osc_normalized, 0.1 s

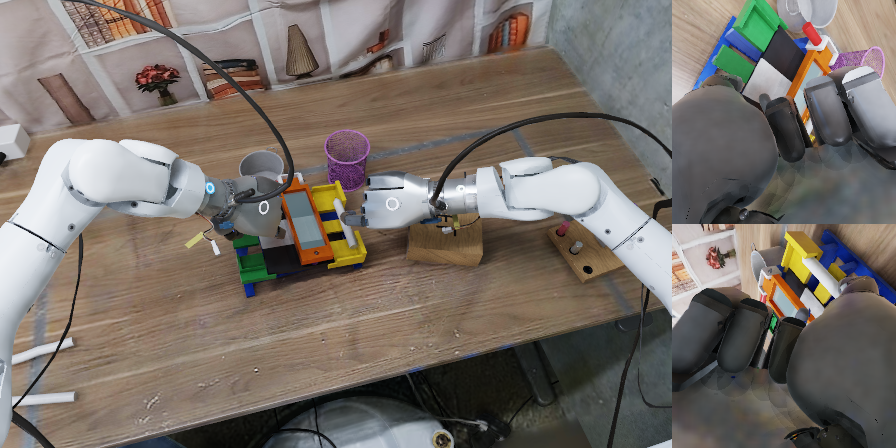R 534 -107 119, 59 9 -80, -26 -92 -30, 38, tips -37 -146 229, -32 -192 229, -10 -145 131, 11 -149 125, 27 -153 115. L 548 96 135, 47 17 -87, 4 -99 -16, 26, tips -28 147 234, -27 180 234, -4 146 139, 19 148 135, 33 153 123. Camera 48 86 875, 53 -15 -83, -27 -96 0

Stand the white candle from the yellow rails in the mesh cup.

[-0.004, 0.038, -0.003, -0.001, -0.014, 0.125, 0.33, 0.002, -0.006, -0.002, 0.002, 0.007, -0.002, 0.000, 0.000, 0.000, 0.000, 0.000, 0.000, 0.000, 0.000, 0.000, -0.002, -0.009, -0.002, -0.005, 0.001, 0.001, 0.40, 0.000, 0.000, 0.000, 0.000, 0.000, 0.000, 0.000, 0.000, 0.000, 0.000, 0.000, 0.000, 0.000, 0.000, 0.000]
